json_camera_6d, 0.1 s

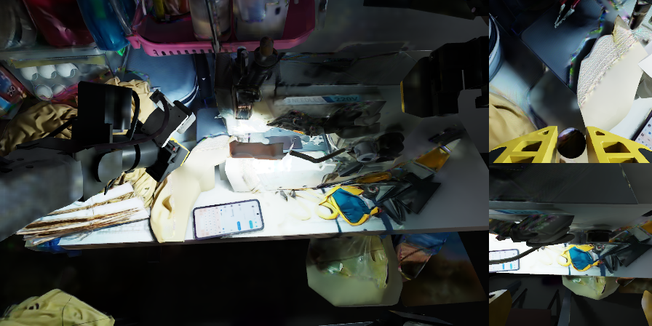R 250 -80 330, -7 2 100, 100 -7 7, 94. L -137 -33 554, 36 -13 92, 76 61 -22, 19. Camera 639, 3 -50 -87
{"right": {"position": [0.250, -0.080, 0.330], "rotation": [-0.069, -0.998, 0.012, 0.995, -0.068, 0.068], "gripper": 0.094}, "left": {"position": [-0.137, -0.033, 0.554], "rotation": [0.536, -0.782, -0.317, 0.762, 0.610, -0.218], "gripper": 0.019}}

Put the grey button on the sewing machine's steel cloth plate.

{"right": {"position": [0.250, -0.080, 0.330], "rotation": [-0.069, -0.998, 0.011, 0.995, -0.068, 0.068], "gripper": 0.094}, "left": {"position": [-0.144, -0.070, 0.578], "rotation": [0.558, -0.782, -0.278, 0.754, 0.618, -0.224], "gripper": 0.016}}
